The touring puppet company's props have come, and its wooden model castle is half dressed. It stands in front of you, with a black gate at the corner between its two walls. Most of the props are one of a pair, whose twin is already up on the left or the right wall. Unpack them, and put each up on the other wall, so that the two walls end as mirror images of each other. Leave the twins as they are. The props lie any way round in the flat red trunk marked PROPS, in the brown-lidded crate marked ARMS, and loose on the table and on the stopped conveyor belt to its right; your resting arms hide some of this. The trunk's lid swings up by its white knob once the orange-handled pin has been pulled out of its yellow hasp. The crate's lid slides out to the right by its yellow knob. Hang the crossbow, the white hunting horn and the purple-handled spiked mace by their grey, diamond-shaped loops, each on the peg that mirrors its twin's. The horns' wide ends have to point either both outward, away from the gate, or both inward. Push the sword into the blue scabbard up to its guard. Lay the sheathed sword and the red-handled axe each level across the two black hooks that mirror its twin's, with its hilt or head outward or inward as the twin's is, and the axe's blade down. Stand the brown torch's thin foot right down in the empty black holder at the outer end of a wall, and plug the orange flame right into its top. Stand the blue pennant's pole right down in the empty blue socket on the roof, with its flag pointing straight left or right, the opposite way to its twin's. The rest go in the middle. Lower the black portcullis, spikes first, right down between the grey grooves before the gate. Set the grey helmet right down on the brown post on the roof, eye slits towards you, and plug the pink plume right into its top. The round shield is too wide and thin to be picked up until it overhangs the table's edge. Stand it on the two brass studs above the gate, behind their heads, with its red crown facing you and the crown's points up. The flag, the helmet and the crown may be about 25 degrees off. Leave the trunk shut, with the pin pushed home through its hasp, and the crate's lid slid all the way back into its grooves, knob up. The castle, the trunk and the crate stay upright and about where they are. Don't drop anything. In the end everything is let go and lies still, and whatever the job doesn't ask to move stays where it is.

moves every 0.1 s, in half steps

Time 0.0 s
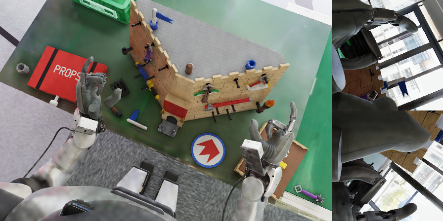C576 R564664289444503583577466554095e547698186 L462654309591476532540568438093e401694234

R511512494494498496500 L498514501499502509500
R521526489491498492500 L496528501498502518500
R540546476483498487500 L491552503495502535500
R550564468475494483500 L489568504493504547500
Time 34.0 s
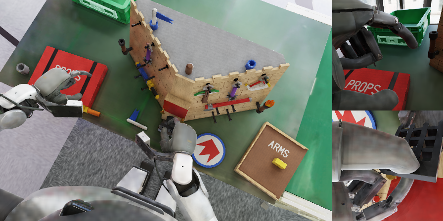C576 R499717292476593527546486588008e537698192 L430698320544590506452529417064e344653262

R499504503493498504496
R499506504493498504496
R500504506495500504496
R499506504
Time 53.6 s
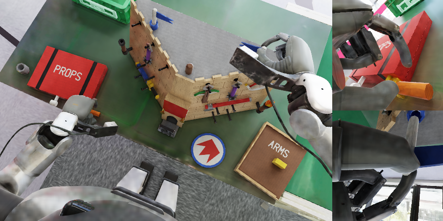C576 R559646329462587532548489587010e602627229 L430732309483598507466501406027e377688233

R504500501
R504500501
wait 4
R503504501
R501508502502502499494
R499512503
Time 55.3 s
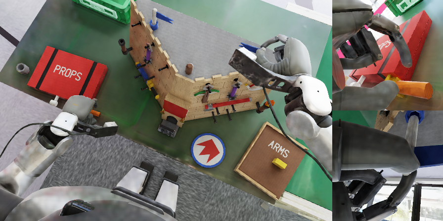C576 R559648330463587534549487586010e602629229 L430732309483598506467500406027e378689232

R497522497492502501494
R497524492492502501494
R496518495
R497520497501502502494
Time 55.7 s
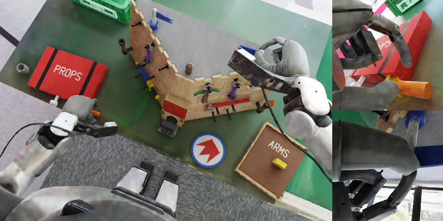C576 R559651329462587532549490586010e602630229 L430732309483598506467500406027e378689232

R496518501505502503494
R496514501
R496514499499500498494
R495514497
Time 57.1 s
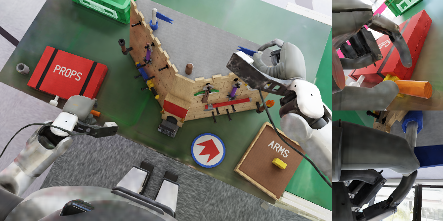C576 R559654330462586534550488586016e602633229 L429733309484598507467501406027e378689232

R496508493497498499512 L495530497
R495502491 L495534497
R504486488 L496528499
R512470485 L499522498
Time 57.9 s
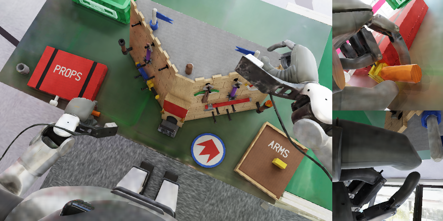C576 R563649325463587534550488586022e605630223 L428740309483598505468500405023e378689232

R535542461494502494500 L504500501500500500495
R540560450491502492500 L503500501500500500495
R543574441490502491500 L503500501500500500495
R541584433490502491500 L502500499500500500495
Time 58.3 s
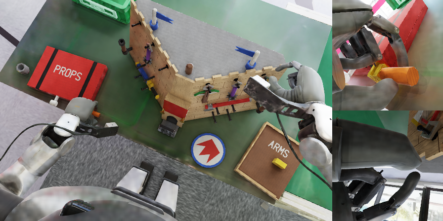C576 R572661314470591530551489585022e610634214 L428740309484598505468500405016e379689232

R539590430489502491505e515548434 L502500499500502500495
R538590430487502492505e512548435 L502500499500502500495
R537590428487504492505 L502500499500500500495
R536588426489504491500 L500500500500500500495
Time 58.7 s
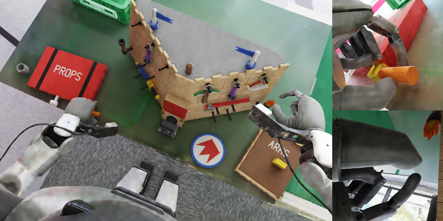C576 R580676302476594524552492585026e612641202 L428740309484599505468500405016e379689232

R534588427486502490500 L500500500500500500509
R534588425486502490500e498530439
R534586425486504490500e497534440
R535590423485504492500
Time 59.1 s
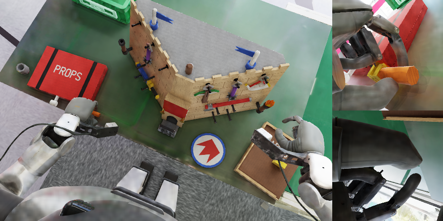C576 R588696285485598515554495584026e613646189 L428740309484599505468500405016e379689232

R533588423486504490505
R536588425485504488505
R534588425486504490500e492520458
R534586425486504490500e488524458
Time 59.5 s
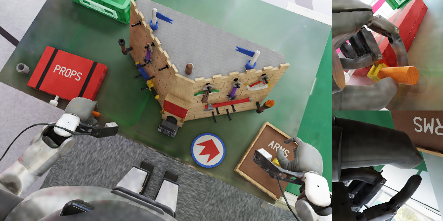C576 R596713271494600507556498583029e612648181 L428740309484599505468500405016e379689232

R527582432486504490500
R521570444487504492500
R513550464492504494500
R507534477495502497500e489522485
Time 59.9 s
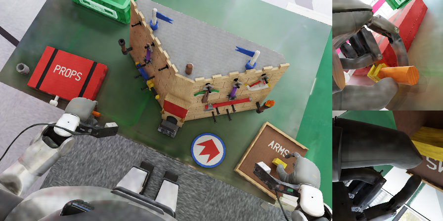C576 R600725261500600500558500581029e610651178 L428740309484599505468500405016e379689232

R501518489e491518486
R497510492
R496502499
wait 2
L511500496
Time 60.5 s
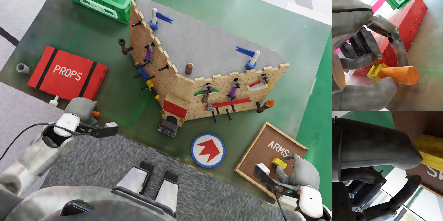C576 R601726260500600499559501581029e609653176 L429740309483598505468500405016e379689232

L523500492
L532500489
L532500489
L532500489
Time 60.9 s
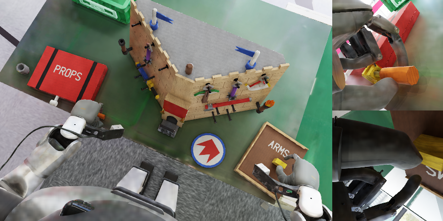C576 R600726260500600499559501581029e609653176 L434741307483598505468500405016e382690232

L531498492
L529498492
L527500491499500496500
L520500489496500489500
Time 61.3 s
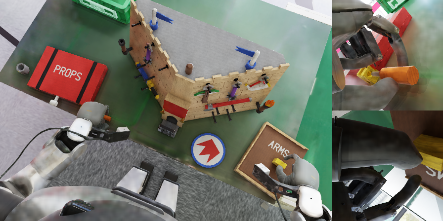C576 R600726260500600499558501581029e609653176 L440740305486599505467500405016e385691231

L511498490494500481500
L504500492494498481500
L502500493496498482500
L500504494496500487500
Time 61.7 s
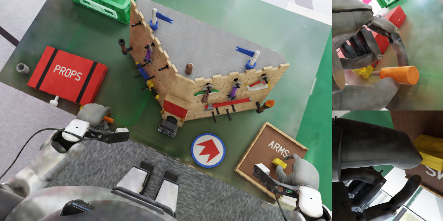C576 R600726260500600499558501581029e609653176 L442740303499600500467500406016e384691229

L499508496497500491500
L496504501
L496502501
L496500501
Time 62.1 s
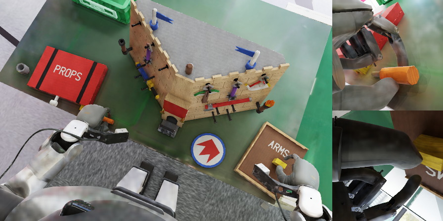C576 R600726260500600499558501581029e609653176 L442741302502600499467500406016e384690228

L496500501
L497500503
L497500503
L497500503
L497500503
L497500503
L497500503
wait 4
R499498503 L500498500500500500520
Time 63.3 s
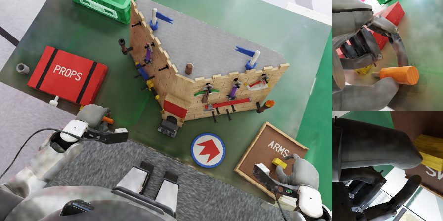C576 R600726260500600499558501581029e609653176 L442741303502600500467500405018e384690228

R498496507502500499500 L500498500500500500520
R500496506 L499498496500500500510
R501498504 L498498494
R503498503e495510491 L498480494
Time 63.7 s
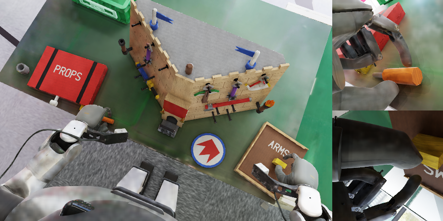C576 R600726261500600500558500581029e609653176 L441740302502600500467500405027e383690228

R503498503e494510489 L497464499
R501502497 L496462499
L494468500504498499500
L472474499514494491500
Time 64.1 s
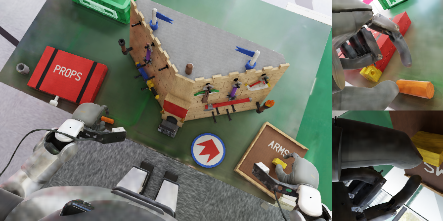C576 R600726261500600500558500581029e609654175 L440733302505600503469504405027e381689226

L453480497522490484500
L420486495528486482506
L400482498531484479506
L384494506530482482507
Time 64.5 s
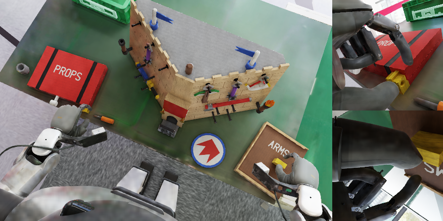C576 R600726261500600500558500581029e609654175 L427728304517596524479527406031e373683216

Re495510491 L381504515531482485505
Re492512490 L379510522532480487507
R497504497 L379512524531478485506
R497502499 L396516523525480487500
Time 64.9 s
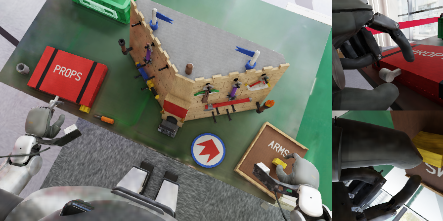C576 R600726261500600499559500581029e608656174 L400729309524583551499553415037e371680214

L414518521522480490500
L444516517518484492500e546530512
L466516512513488494500e554530509
L484508508507492496500
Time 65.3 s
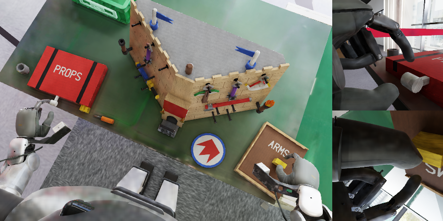C576 R600726261500600499559500581029e608656174 L389731312522575563509563423037e377685217

L495502504
hold
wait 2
L503510509
L504518518
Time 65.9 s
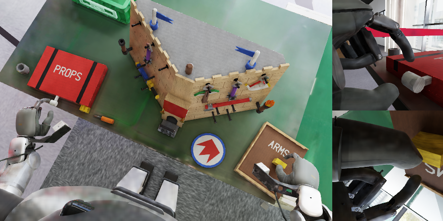C576 R600726261500600500558500581029e608656174 L388733313522574563510563423037e379686218

L508522525
L509524527e544524530
L508520523e546524524
L506516517
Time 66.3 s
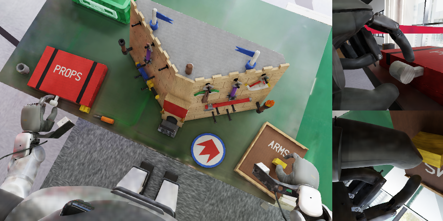C576 R600726261500600500558500581029e608656174 L390737318522574563509563423037e384689223

L503498509501502502495
L502478506503506503495
L500462506506508506500e498496488
L501454508507510508500e497496486
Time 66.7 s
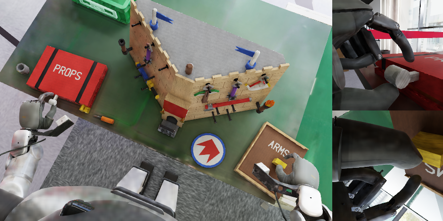C576 R600726261500600500558500581029e608656174 L390732319522573565504566425037e384689223

L503440514506512511500
L506430519504516513500
L507426527503516514500
L509428533499514515500
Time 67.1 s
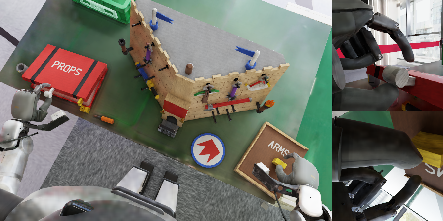C576 R600726261500600500558500581029e608656174 L392719324523574563490566426037e378687222

L511430539497514516500
L512432542494512515500
L514436548492510513500
L518436553491508511500
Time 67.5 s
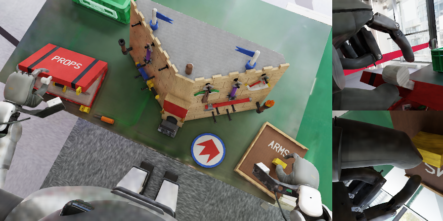C576 R600726261500600500558500581029e608656174 L395706333520580557478560423037e371684228

L520442559491506510500
L523446562490506508500
L526452565487504506500
L527456567485504507500
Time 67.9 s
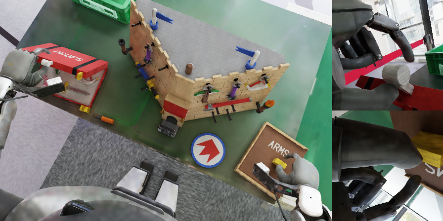C576 R600726261500600500558500581029e608656174 L398697344517586549473552419037e367683240

L528462571485502505500
L527466573485500505500
L528474575481500506500
L528478577482500508500
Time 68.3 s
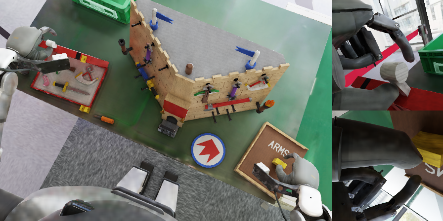C576 R600726261500600500558500581029e608656174 L404692360512593534471537412037e369680262

L529484579481498506500
L529490579479496505500
L529496579477492506500
L528502577477490508500
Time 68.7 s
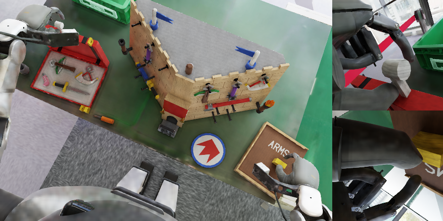C576 R600726261500600500558500581029e608656174 L409692376506598519474520405037e377674281

L529506562482492504500
L526506550486492503500
L517510538489490504500
L517510532489492504500
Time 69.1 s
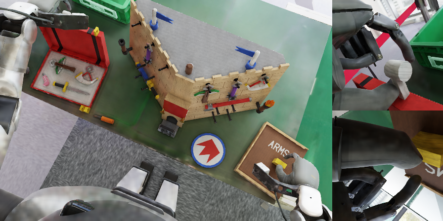C576 R600726261500600500558500581029e608656174 L412694385503600509480509402037e386668293

L515510525490494501500
L512508523492494501500
L507506515496496501500
L506500504
